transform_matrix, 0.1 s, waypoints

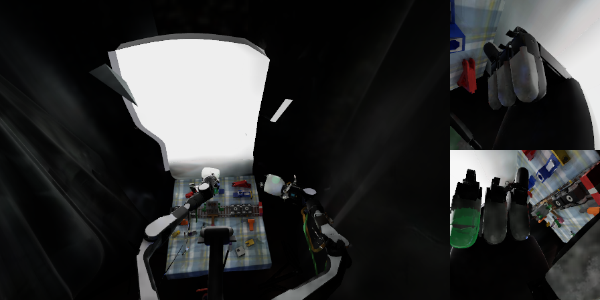R 566 -281 121, 5 22 -97, -47 -85 -22, 90, tips 48 137 67, 57 20 76, 27 85 -6, 44 78 -15, 57 75 -29. L 620 25 69, 2 -51 -86, 100 0 2, 55, tips 36 -113 74, 41 -35 82, 19 -77 4, 34 -75 -9, 48 -74 -22. Camera -47 -45 1183, 64 0 -77, -3 -100 -3
right matrix: 0.879 -0.474 0.051 0.566 -0.472 -0.853 0.223 -0.281 -0.062 -0.221 -0.973 0.121; gripper: 0.090; thumb: 0.048 0.137 0.067; index: 0.057 0.020 0.076; middle: 0.027 0.085 -0.006; ring: 0.044 0.078 -0.015; little: 0.057 0.075 -0.029
left matrix: 0.009 1.000 0.017 0.620 0.861 0.001 -0.509 0.025 -0.509 0.020 -0.860 0.069; gripper: 0.055; thumb: 0.036 -0.113 0.074; index: 0.041 -0.035 0.082; middle: 0.019 -0.077 0.004; ring: 0.034 -0.075 -0.009; little: 0.048 -0.074 -0.022

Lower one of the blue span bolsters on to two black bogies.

right matrix: 0.878 -0.475 0.051 0.566 -0.474 -0.851 0.225 -0.281 -0.063 -0.221 -0.973 0.120; gripper: 0.095; thumb: 0.048 0.136 0.067
left matrix: 0.003 1.000 0.000 0.618 0.865 -0.003 -0.502 0.023 -0.502 0.001 -0.865 0.051; gripper: 0.052; thumb: 0.036 -0.112 0.074; index: 0.041 -0.034 0.082
